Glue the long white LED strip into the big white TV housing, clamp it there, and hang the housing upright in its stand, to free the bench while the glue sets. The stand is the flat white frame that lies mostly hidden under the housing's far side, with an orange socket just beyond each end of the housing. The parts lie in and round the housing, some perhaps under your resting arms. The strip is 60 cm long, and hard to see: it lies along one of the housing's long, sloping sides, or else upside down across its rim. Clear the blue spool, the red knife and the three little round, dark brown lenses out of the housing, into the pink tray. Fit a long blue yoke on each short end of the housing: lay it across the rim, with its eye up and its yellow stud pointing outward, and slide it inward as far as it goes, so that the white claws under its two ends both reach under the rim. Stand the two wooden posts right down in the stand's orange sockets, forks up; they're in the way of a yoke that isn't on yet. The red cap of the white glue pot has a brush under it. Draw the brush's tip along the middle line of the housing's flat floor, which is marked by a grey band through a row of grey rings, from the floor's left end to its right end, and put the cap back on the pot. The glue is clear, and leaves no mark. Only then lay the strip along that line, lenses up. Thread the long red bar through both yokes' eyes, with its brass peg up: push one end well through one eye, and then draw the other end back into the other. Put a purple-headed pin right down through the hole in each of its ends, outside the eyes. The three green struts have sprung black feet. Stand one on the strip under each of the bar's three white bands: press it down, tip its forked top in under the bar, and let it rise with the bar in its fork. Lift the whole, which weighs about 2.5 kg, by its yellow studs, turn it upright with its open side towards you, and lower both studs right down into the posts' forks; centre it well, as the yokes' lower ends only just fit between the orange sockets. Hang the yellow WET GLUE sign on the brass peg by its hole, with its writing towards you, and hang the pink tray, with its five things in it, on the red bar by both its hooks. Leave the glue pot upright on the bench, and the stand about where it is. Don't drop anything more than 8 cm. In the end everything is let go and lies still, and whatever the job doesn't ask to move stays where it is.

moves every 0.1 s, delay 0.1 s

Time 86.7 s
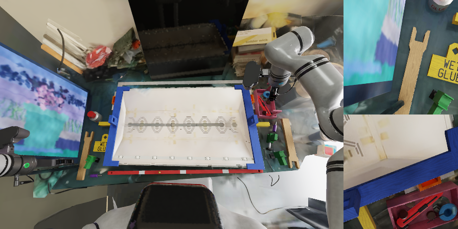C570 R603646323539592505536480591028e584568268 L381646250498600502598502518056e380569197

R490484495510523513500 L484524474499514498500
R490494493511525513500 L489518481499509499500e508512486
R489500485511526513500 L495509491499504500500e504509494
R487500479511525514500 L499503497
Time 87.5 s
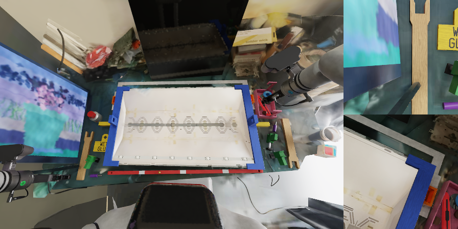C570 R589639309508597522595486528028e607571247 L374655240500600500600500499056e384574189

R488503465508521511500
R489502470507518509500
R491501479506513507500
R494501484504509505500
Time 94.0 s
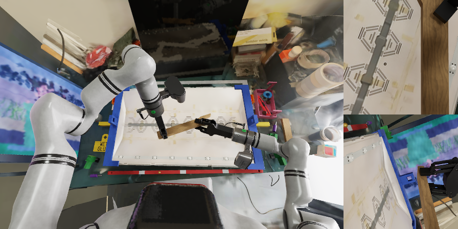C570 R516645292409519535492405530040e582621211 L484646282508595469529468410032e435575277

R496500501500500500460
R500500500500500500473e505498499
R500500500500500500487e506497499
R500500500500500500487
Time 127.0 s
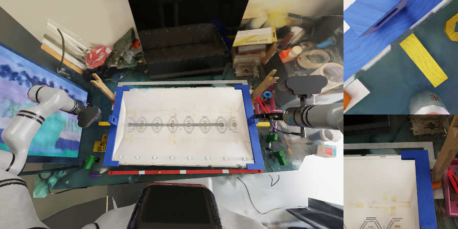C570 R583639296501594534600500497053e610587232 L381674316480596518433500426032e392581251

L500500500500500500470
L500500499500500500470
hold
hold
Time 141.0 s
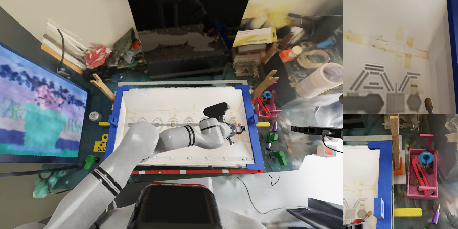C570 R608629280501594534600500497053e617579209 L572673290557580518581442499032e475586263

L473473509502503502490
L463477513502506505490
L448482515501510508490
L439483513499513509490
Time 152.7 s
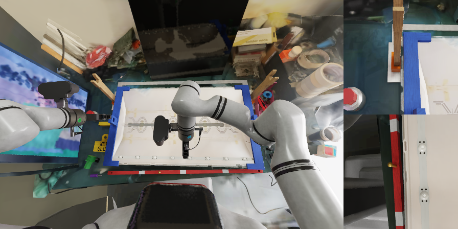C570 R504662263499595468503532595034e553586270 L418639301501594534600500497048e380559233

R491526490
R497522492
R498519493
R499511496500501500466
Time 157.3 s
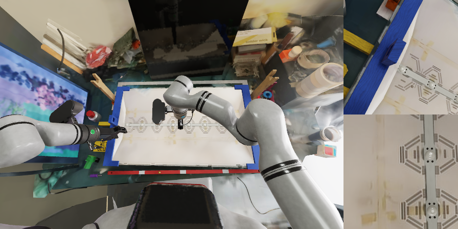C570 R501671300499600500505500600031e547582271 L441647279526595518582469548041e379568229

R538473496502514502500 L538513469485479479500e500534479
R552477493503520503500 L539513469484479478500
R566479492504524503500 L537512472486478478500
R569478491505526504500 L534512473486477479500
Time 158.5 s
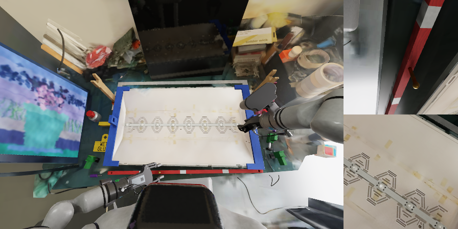C570 R568643289492597523585495552031e613571236 L481661244573560532476479595041e405591171

R569480483503527503500e515488437 L527505483494483494500
R567481482503526504500 L518505487495487496500
R558483485503524503500 L509502495497493498500
R550486486502521503500 L503501499
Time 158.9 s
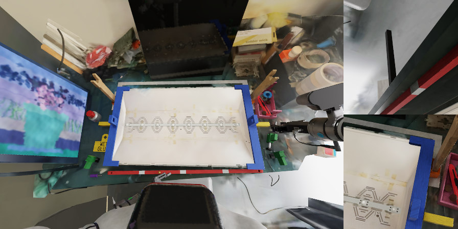C570 R594633284497595532598497517031e619566212 L490664236570558542455490589041e423586158

R535490490501515503500
R526493492501511502500
R512496496500505501500
R504499498
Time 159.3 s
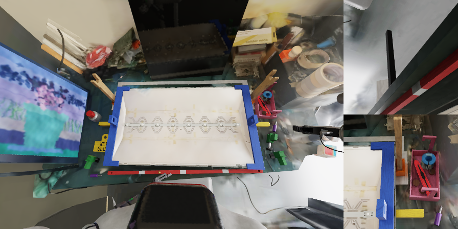C570 R608629281500594534600501497031e619564203 L491664236570558542454491588041e424586157

hold
hold
hold
L502512503
L504524505
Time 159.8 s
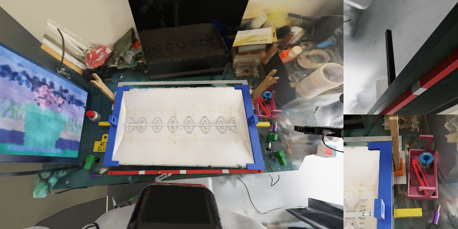C570 R608629280500594534600501497031e619564202 L491665236570558542454491588041e424587158

L506529507
L508529508
L509522510
L510514511
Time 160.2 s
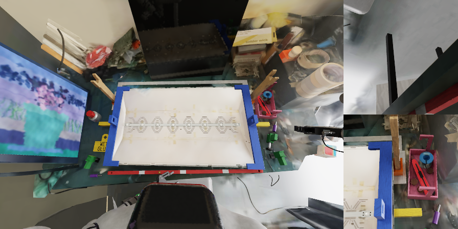C570 R608629280500594534600501497031e619564202 L493677239570558542454491588041e426596162

L511510510
L511509509
L509508509
L508507507
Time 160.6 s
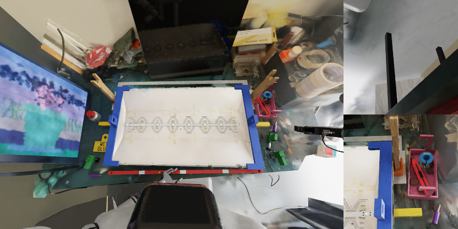C570 R608629280500594534600501497031e619564202 L497681242570558542454491588041e429601165

L508507506
L508506506
L505504501498504500500
L502502495496509500500
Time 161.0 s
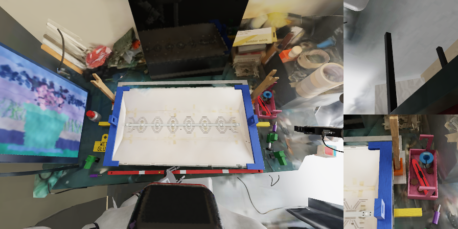C570 R608629280500594534600501497031e619564202 L500684243571558540455493589041e429605168

L500501493497514501500e475512519
L500501492498516502500
L499501491499518502500
L499500492500518501500
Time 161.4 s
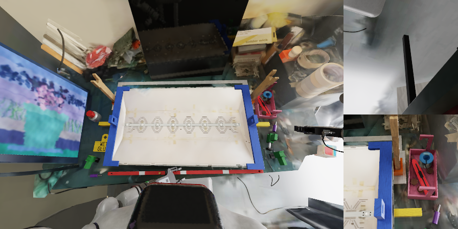C570 R608629280500594534600501497031e619564202 L501684240576560523474496596041e421610176

L499501493500518501500
L500501493499518501500
L499500495499511501460
L499500498500504501460
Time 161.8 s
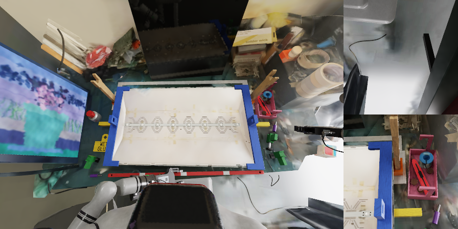C570 R608629280500594534600501497031e619564202 L501684239579561507494496600028e415614186

L499500498500501500472
L499500499500501500485
L499500500500500500485
L499500500500500500485
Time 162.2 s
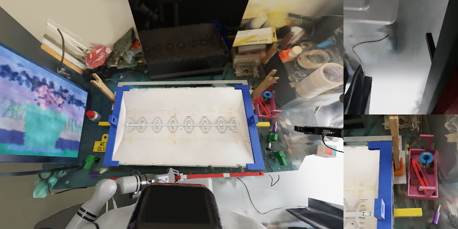C570 R608629280500594534600501497031e619564202 L501684238579561506495497600016e414614188

hold
L499487499
L499474498
L498459502499502499490
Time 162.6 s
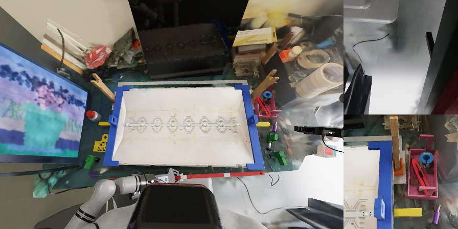C570 R608629280500594534600501497031e619564202 L501679238579560506495497600016e412613188

L495451506499503498490
L495450514499505495490
L495455515498506494490
L493468523499503498490e489505534
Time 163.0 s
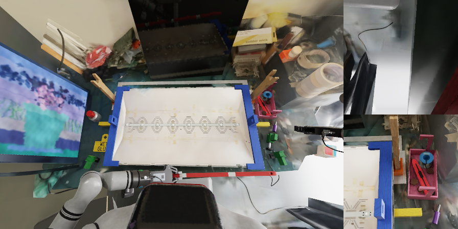C570 R608629280500594534600501497031e619564202 L499662242582557502498500600016e407612193

L493478527e494505532
L490489540502499504490
L487496549503498505490
L483500557503498505490
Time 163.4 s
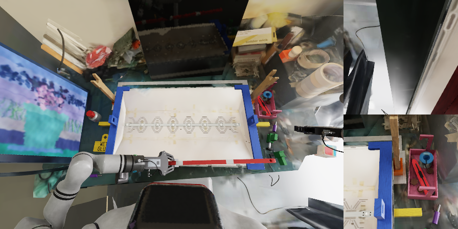C570 R608629280500594534600501497031e619564202 L495654259581559503497500600016e403613210

L482500559
L483502559
L483504556
L487505548
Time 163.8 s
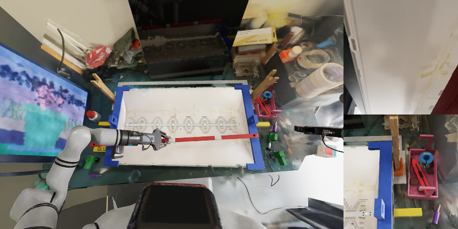C570 R608629280500594534600501497031e619564202 L487657282579561504496499600016e403611228

L489506541e511495534
L493505529e511497525
L497503520
L500500509
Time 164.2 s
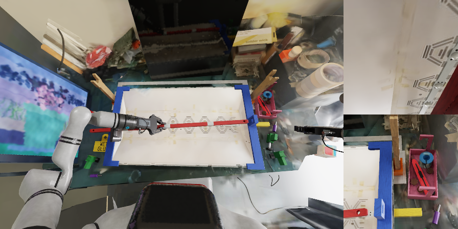C570 R608629280500594534600501497031e619564202 L483660295579561504496499600016e405609239

L501497504
L501497501
L501498501
hold
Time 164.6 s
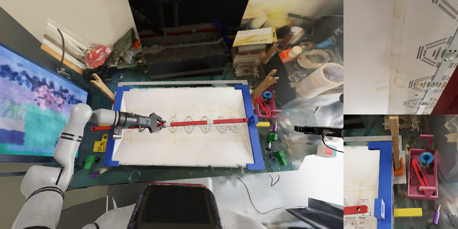C570 R608629280500594534600501497031e619564202 L483660296579561504496499600016e406609241

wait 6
L503500500
L505500500499500500490
L506500500
L506501501
L506501501
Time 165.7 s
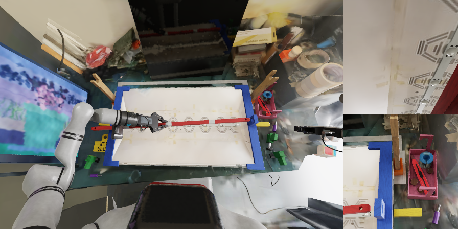C570 R608629280500594534600501497031e619564202 L485659296579561503496500600016e407609242

L506501501
L506501500
L506501500
L506500500
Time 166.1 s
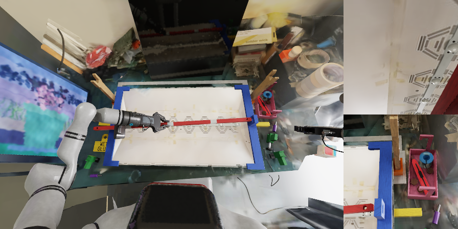C570 R608629280500594534600501497031e619564202 L487659296579561503496500600016e408609242

L506500501
L507501501
L506501501
L506500501
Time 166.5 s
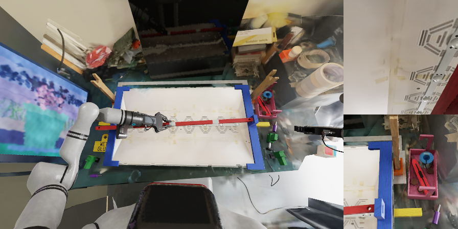C570 R608629280500594534600501497031e619564202 L490659296579561503496500600016e409610243

L506500501
L506500501
L503500501
hold
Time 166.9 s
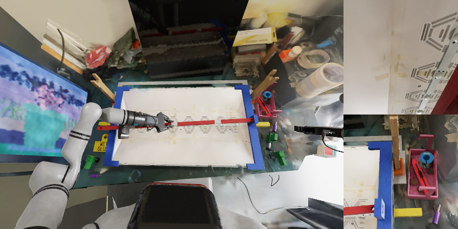C570 R608629280500594534600501497031e619564202 L492659296579561503496500600016e410610243

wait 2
L511501502
L522501502
L529499502
L529499502
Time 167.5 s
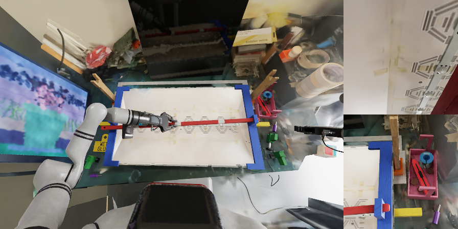C570 R608629280500594534600501497031e619564202 L497660297579561503496500600016e412611244

L529499502
L530499501
L527499501
L523499501
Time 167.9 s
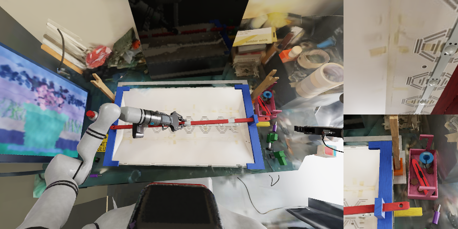C570 R608629280500594534600501497031e619564202 L508660297579561504496500600016e418612247

L512499505500502500490
L504500509500504500490
L500499510500504500490
L500499509499504500490
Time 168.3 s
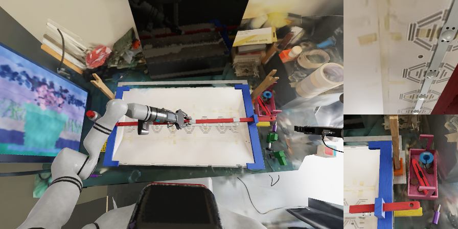C570 R608629280500594534600501497031e619564202 L513660300579561501500499600016e422611252

L500499505
hold
hold
hold
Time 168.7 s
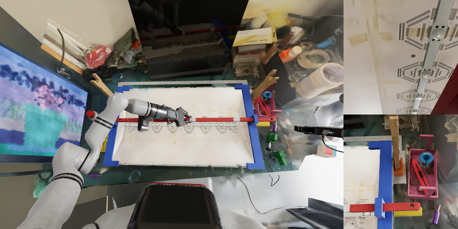C570 R608629280500594534600501497031e619564202 L513660301579561498502500600016e423609255

L497499500
L494499501499500501490
L495499501
L495499500
L494500500
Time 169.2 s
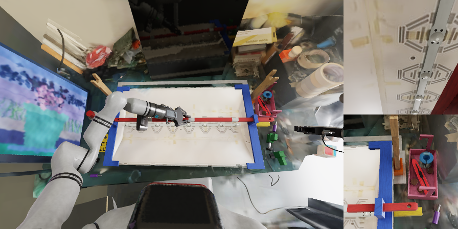C570 R608629280500594534600501497031e619564202 L511659301579561498502501600016e423608255

L494500500
L494501500
L493500500
L494500500
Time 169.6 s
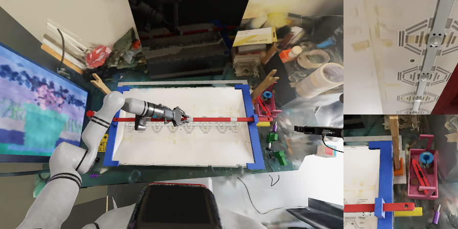C570 R608629280500594534600501497031e619564202 L509659301579561498502501600016e422608255

L494501500
L493501500
L493501500
L496500500
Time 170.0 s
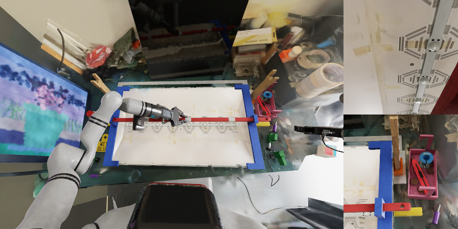C570 R608629280500594534600501497031e619564202 L507659301579561498502501600016e421608254

hold
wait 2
L491501500
L484501501
L481501501
